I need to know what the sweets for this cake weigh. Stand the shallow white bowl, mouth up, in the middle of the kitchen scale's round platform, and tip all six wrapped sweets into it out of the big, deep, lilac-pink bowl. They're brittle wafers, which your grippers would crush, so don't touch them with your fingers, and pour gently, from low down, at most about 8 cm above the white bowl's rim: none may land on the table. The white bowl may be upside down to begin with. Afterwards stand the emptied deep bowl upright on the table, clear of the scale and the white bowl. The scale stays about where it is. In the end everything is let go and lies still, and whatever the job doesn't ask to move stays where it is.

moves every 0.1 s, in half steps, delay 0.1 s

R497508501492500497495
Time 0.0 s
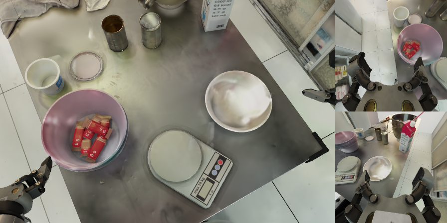C570 R586649331425528559562500578121e617669226 L422649272471562573593501536121e434655162

R495516503487502496495
R490532505472504490485e561466501
R487546508458504486488e585448512
R483558507451502481479
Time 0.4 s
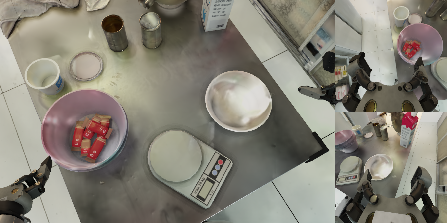C570 R585653332427539556565511576110e623666227 L422649272471562573593501536121e434655162

R480560508447504482485
R480558508447504482478e573428565
R482552511449504483486e574412574
R486560510448504478479
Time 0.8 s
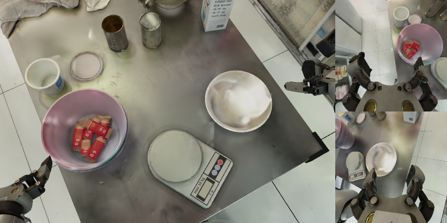C570 R581665334434565539569531565084e636654238 L422649272471562573593501536121e434655162

R486560510448502478485
R485552512451504481479e529398596
R489546513455506483487e521386596
R501536511468502483489
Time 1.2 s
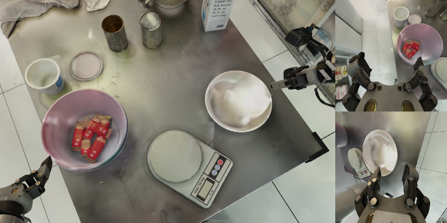C570 R576678334443581512575545548059e643638255 L422649272471562573593501536121e434655162

R504520512480502489494
R501504509493502496500e497474522
R500498506e503478509
R503498503
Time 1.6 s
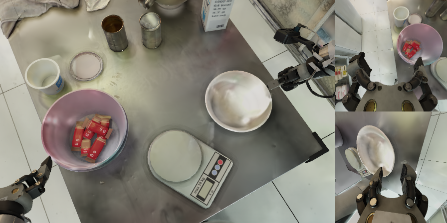C570 R576682336448586502578546542051e643628264 L422649272471562573593501536121e434655162

hold
hold
hold
R494514500
R485530501
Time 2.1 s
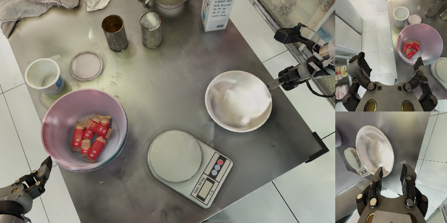C570 R576682336449586503579545542051e643628264 L422649272471562573593501536121e433654162

R473550499497500501487 Le475476485
R464560501497500501487e481524513 Le468466483
R465552499497500501487e484516511
R475538498497500501493
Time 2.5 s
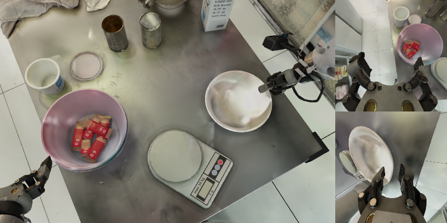C570 R571692336449586502579545541038e641632266 L422649272471562573593501536121e430651160

R485520501499500502464 Le479476489
R494508500500500500467 Le479476489
R497500501502500501480
R498500499500500500494
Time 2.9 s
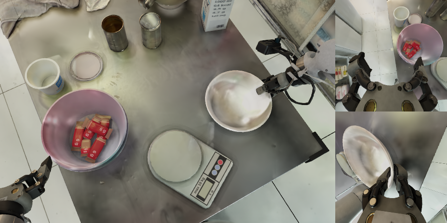C570 R569695336449586502579546541007e639634267 L422649272471562573593501536121e428649159

R498498499500500500494
R498498499500500500494
hold
hold
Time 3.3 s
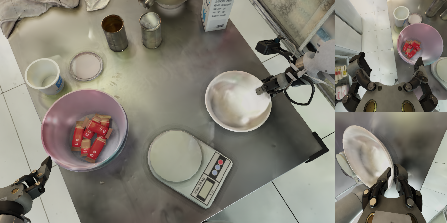C570 R569695336449586502579546541007e639634267 L422649272471562573593501536121e428649159

hold
hold
R496484499
R495470496
R482434485500496500494 Le482478490
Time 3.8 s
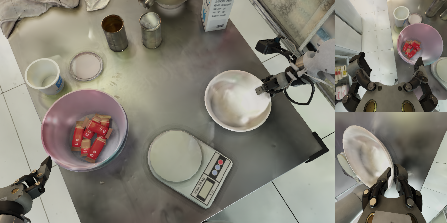C570 R568693336449586502579546541007e639633267 L422649272471562573593501536121e428648159

R470408475 Le477470488
R441418457504492501494e509466510 L499508502495500496493
R419444439502488501494e498484512 L504514508493498489493
R404480421500486500494 L506528515486496478477
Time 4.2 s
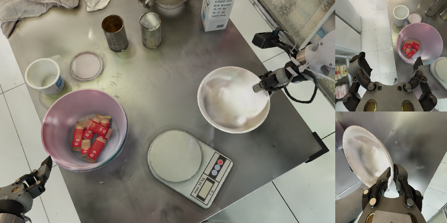C570 R559679329449586501578546543007e640629268 L423650273472564572593500536117e425645159

R396496421502488501494 L508540522481494468480e471472541
R392506415499486502494 L506544525478492465468e468464546
R392504415499486504494 L499544523475492466477
R397504419499488502494 L502544524476492464468
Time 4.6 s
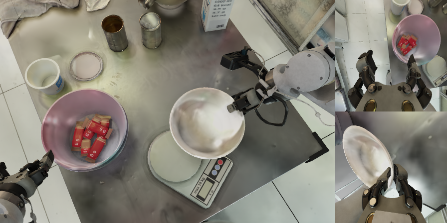C570 R540678314450586497575545549007e635634271 L425658276486578561590485540083e422643168

R402504421499488502494 L502544524478490465479
R425500441499488502494e460514525 L501532517485492476481e480470527
R450498460499492502494e476500521 L499520510491494484491e473462510
R479498487 L489510501494494494495
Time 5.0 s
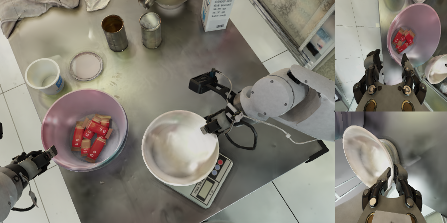C570 R523680301449586494571546553007e626640275 L428666281502587550584472546053e421642177

R492500493 L490504499
L492500497
L493500496
L493502496
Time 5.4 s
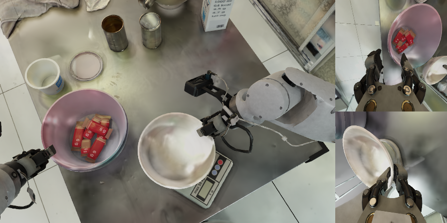C570 R522679299449586493571546554007e625640276 L427667281503587549583471547050e420639177

L494502498
hold
hold
hold
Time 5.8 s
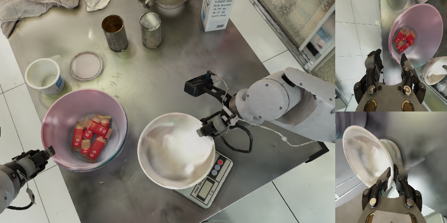C570 R521679299449586493571546554007e625640276 L427667281502587548583471548050e419639177

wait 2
R500506500 L498510506
R500512500 L499522510
R501522498 L502540520499502502491
R501530496499496502494 L504554527499502502491e499496510
R502528494 L506558527498500499488e498496512
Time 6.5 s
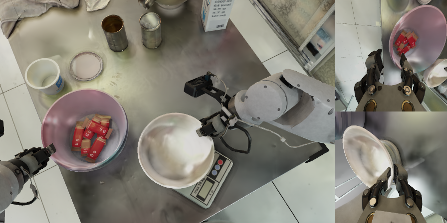C570 R521682300449586494570546554007e625641276 L426672284502587549583471548044e420640178

R504522495e506492500 L498554525498500499493
R501512496e504488506 L503542522500500500493
R504504501 L504534514
R502500501501500498528 L504520508498500499465
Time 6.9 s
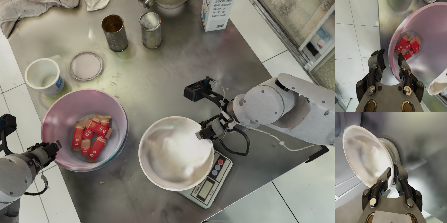C570 R521686299449585493570547554007e626640275 L426681289501587549583472548034e421641181

R502500501500500500528 L501508503498500499467
R503500499500500500521 L502500501500502500480
L501500498500502500494
L501500498500500500494
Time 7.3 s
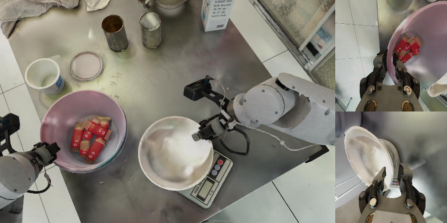C570 R521685299449585493570546555033e626640276 L426683290502587548583472548006e422642182

L501500498500500500494
hold
R508488501
R516474503
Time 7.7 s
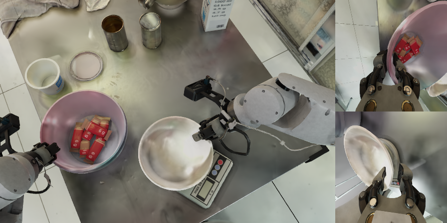C570 R522685299449586493570546555033e627639276 L426683290502587548583472548006e422642182

R535448510 Le490488499
R549428512 Le490486499
R572428531503500499505 L501488503
R591438543503500499505 L503474503
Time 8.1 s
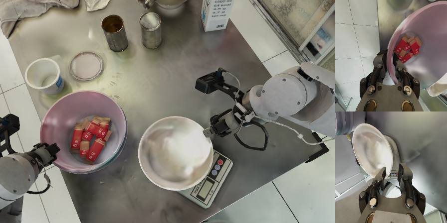C570 R529675300448585492569547555034e633632274 L426683289502588548583472548006e421640181

R605450557 L508438509506502502494
R612458561 L509408511509504505494
R609466558 L526388528518510510494
R602468555501504496500 L545384541524514517494e482462521
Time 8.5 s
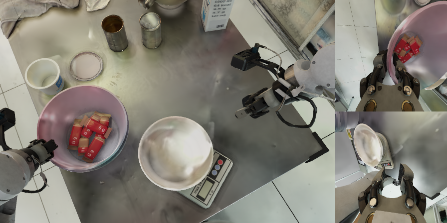C570 R548664309448585491568548556037e644617269 L429671290501586550585472546006e419637183

R575478540 L569408551531520521494e493478521
R552486528 L578434556536524525494
R523494512 L581458553534526524494
R509498505 L580464550535526522494
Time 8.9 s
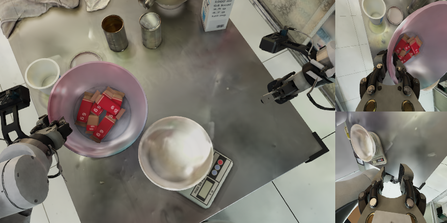C570 R561660316449585492569547555037e648604265 L441655301496573568594479528006e419635187

L575468546535526522494
L572468543534526524494
L569470540534524524494
L567470539537524523494
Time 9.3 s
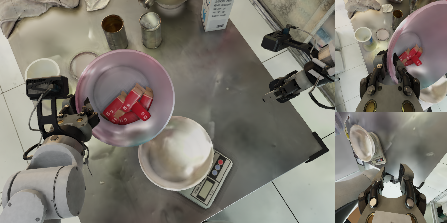C570 R562659317449586493570546555037e648603264 L455648311499553585600493506006e422638190

L566472537535524522494
L564472536533524522494
L556474534531522521494e515514511
L549474531529520520494e514512513
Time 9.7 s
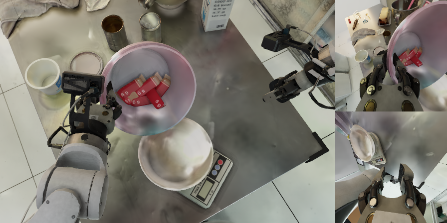C570 R562659317449586493570546555037e648603264 L468642318507531595599511489006e424641192

L537482523521516513494
L525488515515510507494
L510490508509504503494
L505492504
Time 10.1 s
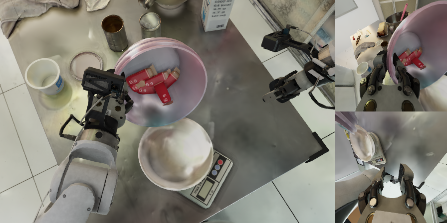C570 R562659317449586493570546555037e648603264 L474639322513520597596522482006e426643193

L503494503
L504494501
L504492501
L502492501
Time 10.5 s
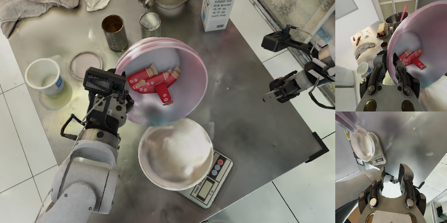C570 R562659317449586493570546555037e648603264 L474639323514519597596523482006e426643194

L500494500
hold
hold
hold
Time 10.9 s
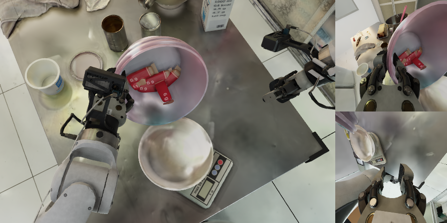C570 R562659317449586493570546555037e648603264 L474638323514518597596523482006e426643193

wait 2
L504498489508500501494
L508494475516500503494
L512498458525502506494
L515496448531502508494
L514504446529500508494
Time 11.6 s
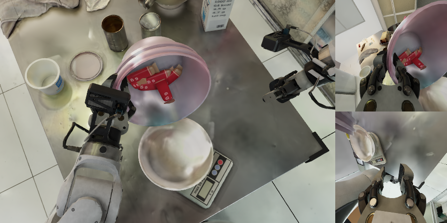C570 R562659317449586493570546555037e648603264 L476635317514503599595528486006e426644188

L515504450527500507494
L512506464519500506494
L508508475511500504494
L507504479511500504494
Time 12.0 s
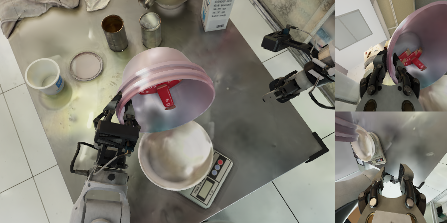C570 R562659317449586493570546555037e648603264 L478634309514486598593535492006e426647180

L508502477513500504494
L508504477513500504494
L505504479513500504494
L503506484509500503494
